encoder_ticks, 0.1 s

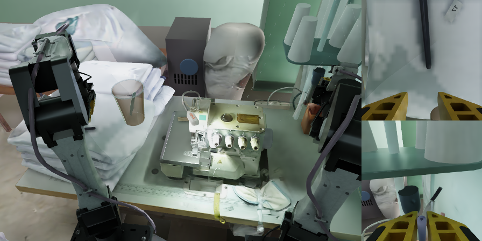R joints -22 92 37 54 -9 0, 432 -369 242, 98 -22 0, -22 -98 -1, 8. L joints 26 101 91 -80 3 -71, 296 358 184, 4 -3 -100, 99 13 3, 29. Camera -252 -19 699, 72 12 -68, 11 -99 -5
1796,3089,2463,2667,1940,2051,8,2340,3193,3086,1139,2081,1238,29

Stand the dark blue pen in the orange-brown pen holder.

1802,3127,2482,2682,1948,2040,0,2340,3217,3105,1137,2059,1191,30
